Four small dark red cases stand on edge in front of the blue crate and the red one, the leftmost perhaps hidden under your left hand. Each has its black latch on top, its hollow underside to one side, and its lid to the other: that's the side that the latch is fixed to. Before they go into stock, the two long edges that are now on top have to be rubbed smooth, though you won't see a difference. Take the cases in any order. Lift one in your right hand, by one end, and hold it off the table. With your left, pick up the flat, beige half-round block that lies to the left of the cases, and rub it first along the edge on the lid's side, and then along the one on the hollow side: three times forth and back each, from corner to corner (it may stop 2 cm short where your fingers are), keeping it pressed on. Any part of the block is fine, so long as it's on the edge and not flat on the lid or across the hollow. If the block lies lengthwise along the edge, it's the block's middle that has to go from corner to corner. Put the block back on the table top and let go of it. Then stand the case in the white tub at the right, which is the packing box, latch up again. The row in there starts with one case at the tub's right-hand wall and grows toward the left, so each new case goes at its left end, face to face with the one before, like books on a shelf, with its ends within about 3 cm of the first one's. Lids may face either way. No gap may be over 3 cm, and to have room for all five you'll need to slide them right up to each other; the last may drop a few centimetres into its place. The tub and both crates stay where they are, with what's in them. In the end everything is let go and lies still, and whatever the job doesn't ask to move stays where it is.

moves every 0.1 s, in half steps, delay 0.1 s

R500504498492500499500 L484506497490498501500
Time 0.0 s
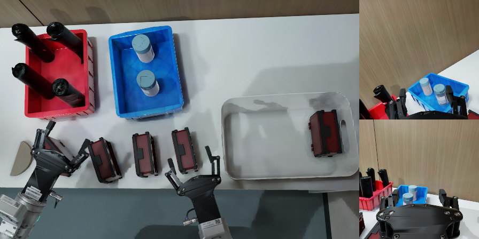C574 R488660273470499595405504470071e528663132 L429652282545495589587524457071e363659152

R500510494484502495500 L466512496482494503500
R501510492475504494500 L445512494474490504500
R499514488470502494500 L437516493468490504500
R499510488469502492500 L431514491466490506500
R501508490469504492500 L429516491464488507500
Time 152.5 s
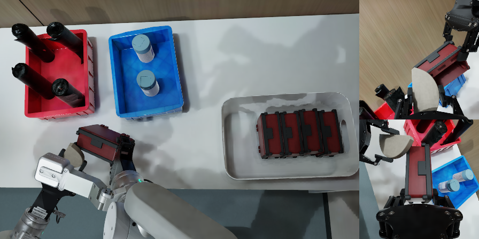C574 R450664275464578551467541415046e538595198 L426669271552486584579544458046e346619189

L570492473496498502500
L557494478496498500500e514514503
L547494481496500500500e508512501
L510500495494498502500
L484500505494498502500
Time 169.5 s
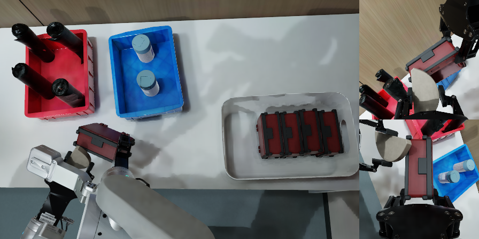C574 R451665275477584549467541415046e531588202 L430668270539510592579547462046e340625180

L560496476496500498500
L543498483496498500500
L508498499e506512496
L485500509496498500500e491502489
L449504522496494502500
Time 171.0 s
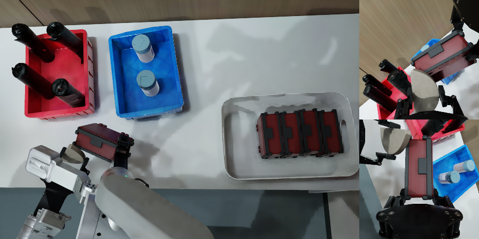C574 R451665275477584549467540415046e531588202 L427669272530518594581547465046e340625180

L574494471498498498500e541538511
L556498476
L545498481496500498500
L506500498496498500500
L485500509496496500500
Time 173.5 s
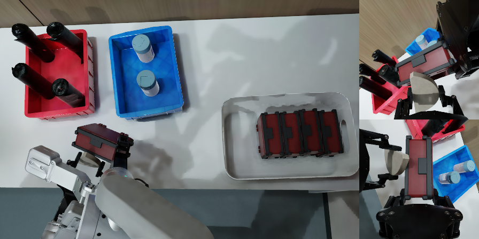C574 R450665275476584549467540415046e531588202 L433670271518533593583545468046e348632182

L457502521498498498500
L450500524
L469498516
L475500514500496502500
L477500512498496502500
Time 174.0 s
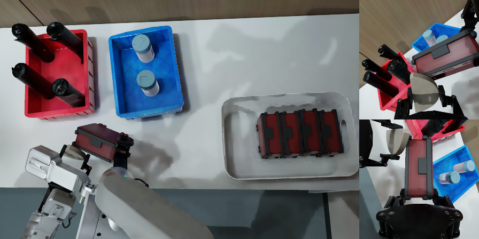C574 R450665275476584549467540415046e531588202 L425670274517534593584545468046e343629180

L473500514
L483498509
L486498501
L488496495
L485496491
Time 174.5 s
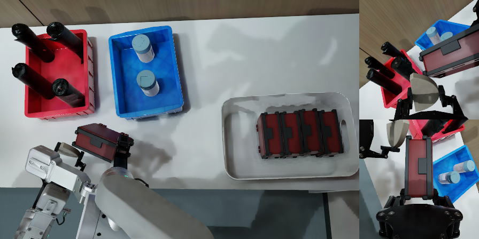C574 R450665275476584549467540415046e531588202 L421670276515535593584545469046e342628179

L485496491
L487498491
L492498497
L496500500
hold
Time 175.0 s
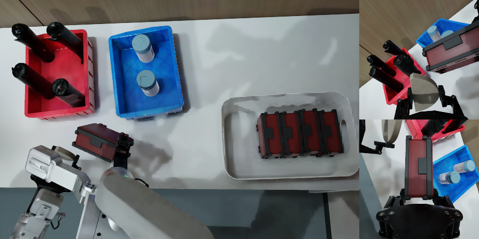C574 R450665275476584549467540415046e531588202 L419670274515535593584545469046e339627178

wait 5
L474498504490496499500
L450498508480492497500
R518498501500508504490 L433494513476488496500
R534496500498516506490 L429498511470488494500
R528498502498512504490 L453496509482492497500
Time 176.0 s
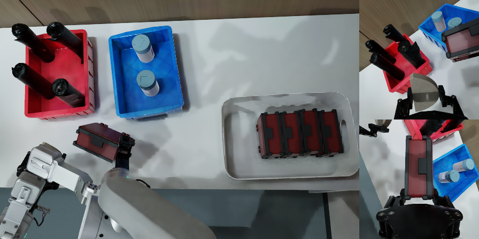C574 R453664275477584550463540416046e532589201 L409671275511549586587537467046e336623176

R536494501497518508490 L455498511482492497500
R558490502495530512490e539504481 L448514504470490494500
R577492504493538513490e546504475 L435508513468486494500
R573488505495536512490 L441510510466486494500
R572488503495536512490 L443510510466486494500
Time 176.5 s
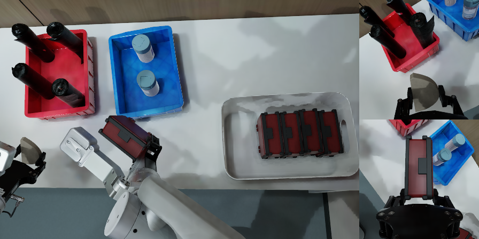C574 R466662275482584551441532426046e541591197 L396675276506570571591525467046e333618176

R574492501493536513490 L443510512468486494500
R544496503497520508490 L469504510482492497500
R546496503496520506490e521490482 L469506508482494497500
R560494502495530510490e526488478 L460516503470492494500
R553490508498522506490 L465506509480492497500
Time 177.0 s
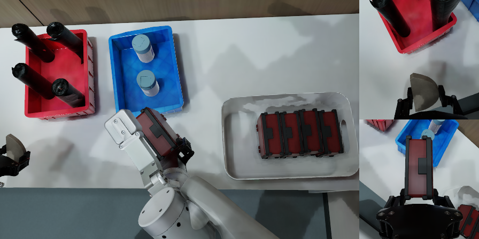C574 R483661275488586550419520445046e549593191 L382679276503588548595512472046e335615180

R550494504498522506490 L471510510482492495500
R560494502497528510490 L464526505471490494500
R552494504499522508490 L466520506480490497500e514470529
R546496503497520508490 L476530506484494497500e516470529
R554498502495524508490 L464546505478494498500
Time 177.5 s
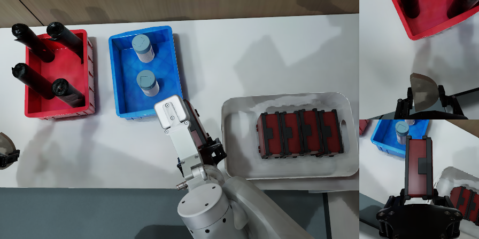C574 R493660275491586550410514459046e555592186 L375684278504594533597504477046e339612185

R563498505496526506490 L462550505478492498500
R561498506499524508490 L484556503488496499500
R562500504499522508490 L496566502e523500518
R572504503497524508490 L502576496496500500500e523504518
R546504503496516506490 L496548498
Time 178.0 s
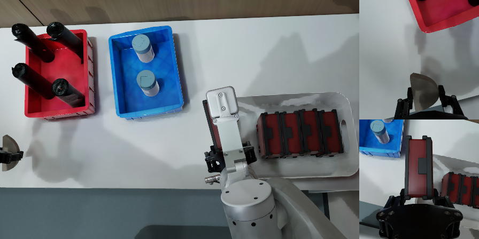C574 R508660276494587548403506478046e559593181 L370698278505597522598500481046e345612191

R544514505498516504490 L500538500
R544522503498516504490 L502540498
R550526500496516504490 L504542496
R538522499496512504490 L502534496
R526516500498508502490 L502524498e511494509
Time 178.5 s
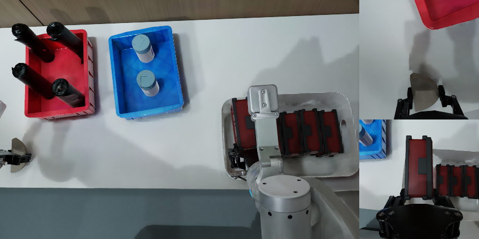C574 R519663276497588547400501491046e562594178 L369708279504597522598500481046e348614193

R516518501 L502520496e509490509
R508522499 L500514494
R506522500 L500510496
R504518500 L502510496
R504518500 L502512496
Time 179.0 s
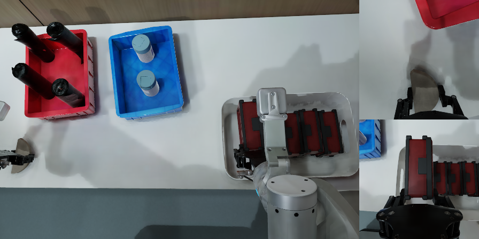C574 R521667276497589546400500493046e562595178 L369711279504597522598500481046e350613195

R504518500 L502512496
R504518500 L502514494
R502512500 L502510494
R502508500 L502508494498500500514e504492506
L502506494498500500514e504490506
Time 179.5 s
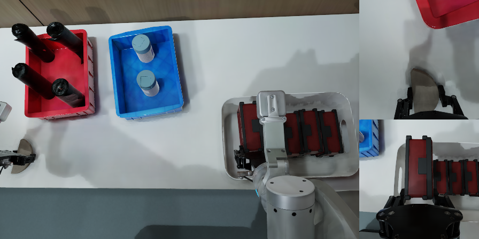C574 R522670276497589546400500493046e562596178 L369713279504597522598500481047e351614195

L500500500500500502511
hold
hold
hold
hold
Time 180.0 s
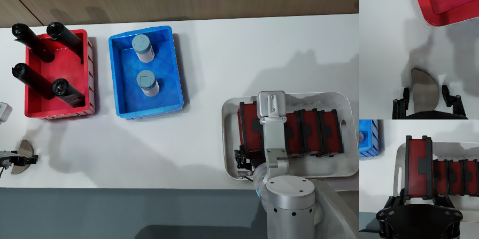C574 R522671276497589546400500494046e562596178 L369714278504598522598500481059e351613195

hold
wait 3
R500520500 L500472500
R500542498 L500446500
R500562494 L496426506502500498508
R500568496 L496424504500500498508
